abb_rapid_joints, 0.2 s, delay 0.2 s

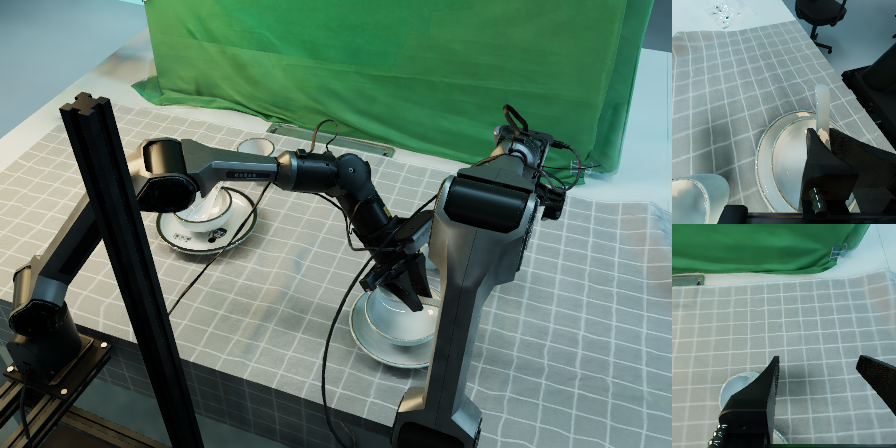R joints -2 104 -74 -2 28 -1, 459 -304 132, 53 -1 -85, -2 -100 0, 99. L joints -52 132 -109 -44 54 78, 236 -212 91, -23 -65 -72, -95 32 1, 19. Camera -417 -340 838, 69 28 -67, 37 -93 0
T_ROB_R: MoveAbsJ [-2.1,104.0,-74.0,-2.1,28.0,-1.1], vmax, fine, tool0;
T_ROB_R: g_MoveTo 98.8;
T_ROB_L: MoveAbsJ [-52.2,131.6,-109.4,-44.1,53.6,78.0], vmax, fine, tool0;
T_ROB_L: g_MoveTo 18.5;

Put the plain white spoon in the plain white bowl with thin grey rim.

T_ROB_R: g_MoveTo 99.1;
T_ROB_L: MoveAbsJ [-53.5,135.1,-107.6,-47.9,48.6,82.4], vmax, fine, tool0;
T_ROB_L: g_MoveTo 0.0;
